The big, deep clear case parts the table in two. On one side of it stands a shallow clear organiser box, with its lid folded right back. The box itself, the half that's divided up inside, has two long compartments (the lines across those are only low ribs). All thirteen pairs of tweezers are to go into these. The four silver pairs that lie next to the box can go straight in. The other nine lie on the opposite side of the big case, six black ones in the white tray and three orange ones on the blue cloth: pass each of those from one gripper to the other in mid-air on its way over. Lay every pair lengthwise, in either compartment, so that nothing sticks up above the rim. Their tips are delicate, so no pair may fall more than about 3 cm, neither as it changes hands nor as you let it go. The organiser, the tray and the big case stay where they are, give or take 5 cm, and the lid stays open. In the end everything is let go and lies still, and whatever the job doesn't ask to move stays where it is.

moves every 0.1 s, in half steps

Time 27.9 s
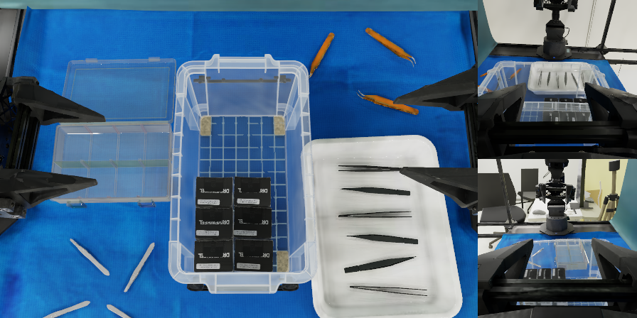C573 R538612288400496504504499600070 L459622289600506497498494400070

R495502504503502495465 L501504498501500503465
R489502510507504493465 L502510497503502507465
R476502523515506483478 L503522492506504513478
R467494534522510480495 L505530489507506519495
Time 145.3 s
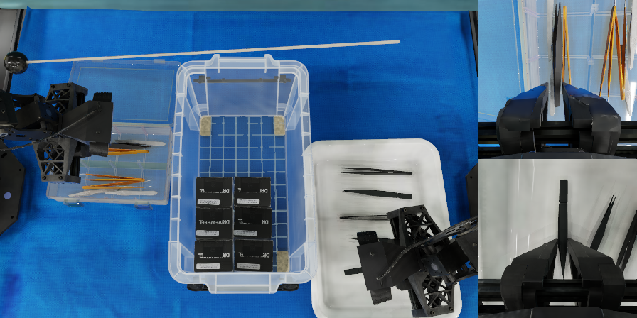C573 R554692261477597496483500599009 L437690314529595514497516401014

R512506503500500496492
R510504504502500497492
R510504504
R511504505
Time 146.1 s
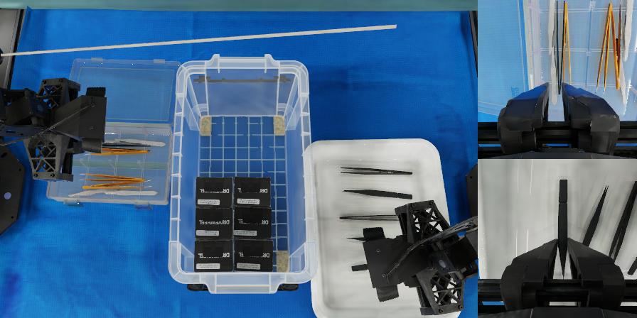C573 R556686262480598498484499599009 L435683313528595515497516401013

R487372513494502501492 L524388496524500496529
R478366524492504502492 L533396500537502497529
R466370547490508501492 L547404501547506496517
R460378560490510501492 L553406505549506497500
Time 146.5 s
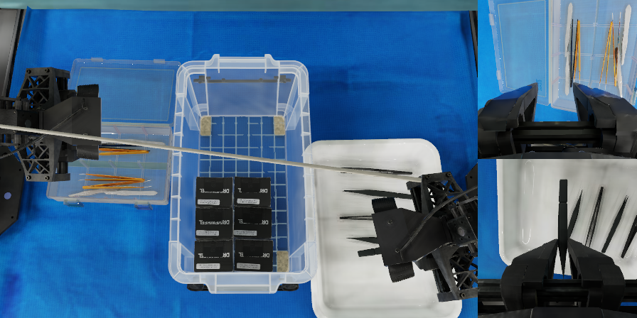C573 R553664267480598494485503599009 L440666313528590534499535406041

R450388573490510501492 L561410508550504496500
R445396581492510502492 L566414508550502496500
R446416575492508502492 L562426506544502497500
R451436568492508502492 L556438504537502497500
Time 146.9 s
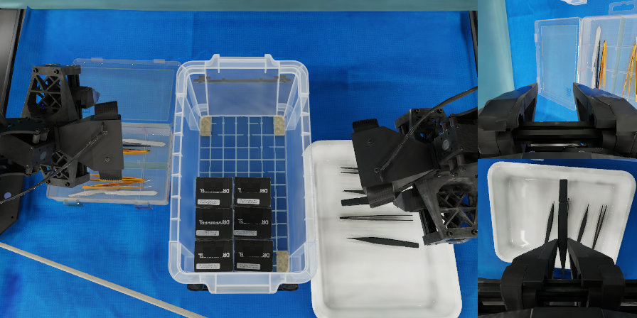C573 R545648281480598491490507599009 L449654314528578556497559419041

R453446560492506502492 L553444505534502495500
R465460544494504501492 L541456502525502494500
R464464546494504501492 L542456500522502495500
R458462552 L548454502525500494500
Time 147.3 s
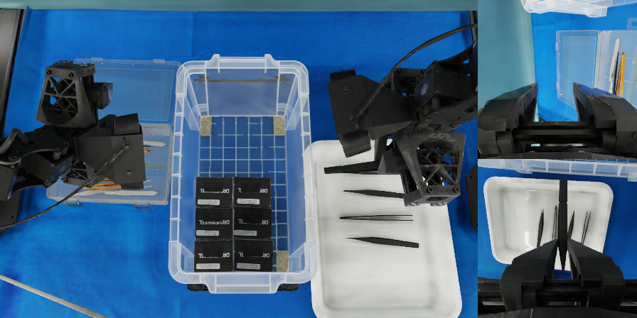C573 R539642289480597488492510599009 L455649315528569567497570429041

R452460562494504501492 L553450502529500495500
R462468549496506502492 L543456499523502493500
R460470548496504502492 L543458499523502493500
R455468554493504503492 L549456500526500493500
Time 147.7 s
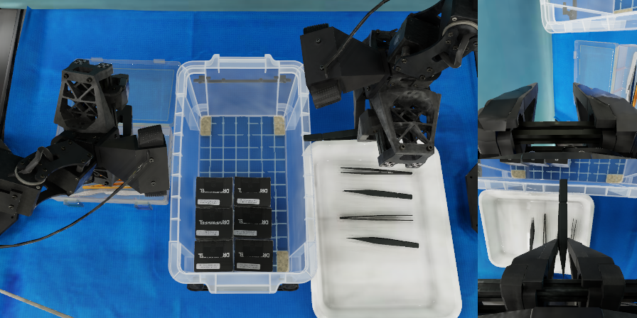C573 R533639297480597487494512599009 L461645316528560575496579438041

R449464563493504503492 L554450501529500492500
R463472552496504502492 L543458499523502493500
R460474548496504502492 L545458500524502491500
R451472552495502504492 L549458500527500491500
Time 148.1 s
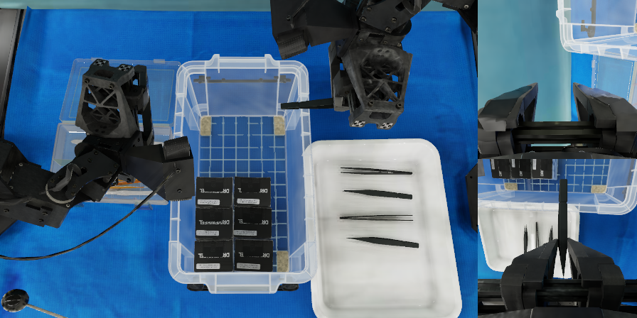C573 R525635307481597484497516599009 L468640318528547584496588452041

R443470561495504504492 L556454502530500490500
R459474550495504504492 L543460499522500490500
R456474548 L546460498522502490500
R447474547497502505492 L549458500524502491500
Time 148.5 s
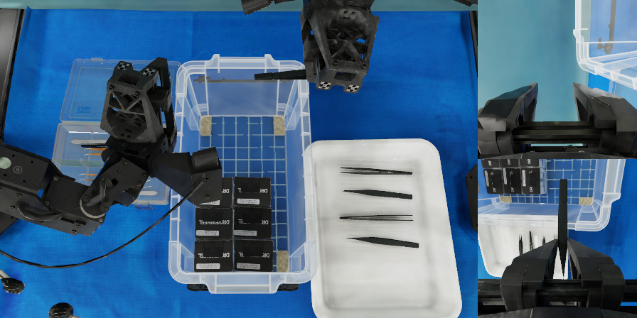C573 R518633315481596482499518598009 L475637318528536589496593463041

R444474548495502504492 L551458501525502490500
R457476539 L541462502522500490500
R462478531 L540464504515500491500
R466478521 L538466507511498490500
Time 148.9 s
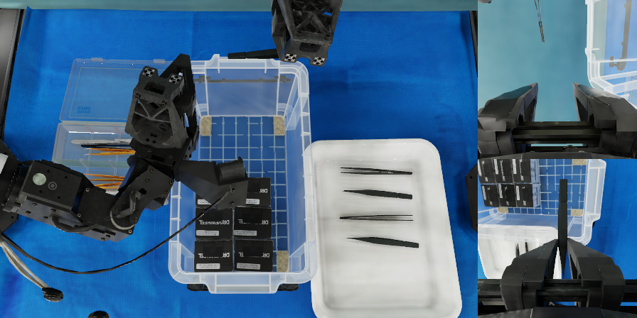C573 R509632322481596480500520598009 L483634319530525592496597475041

R469478516 L535466508508498491500
R474480515 L529468511505498492500
R478480512 L525468509505500492500
R482478510 L522470507505500492500
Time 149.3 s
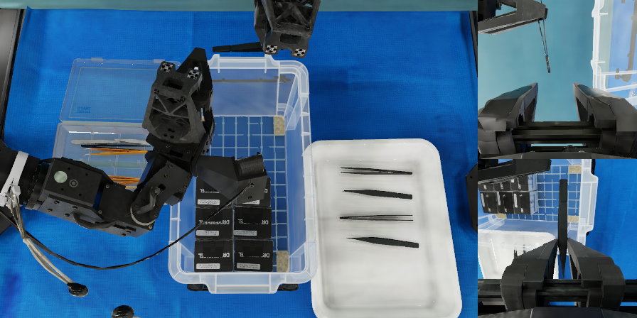C573 R505632324481596480500520598009 L487633320529523593496597477041

R482480506 L521472504504500490500
R483478504 L520474505503500492500
R483480501 L520474505503498492500
R487480499 L516474505503498492500
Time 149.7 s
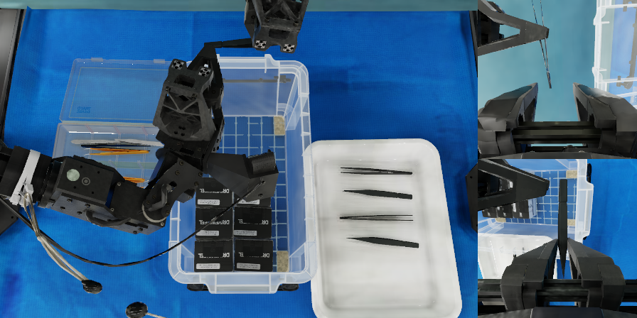C573 R502632326481596480501520598009 L490633321529522593496597478041

R492478497 L511472502503500492500
R495478497 L506472501503500492500
R498480496 L503474502503500492500
R498480496 L503474502504500490500
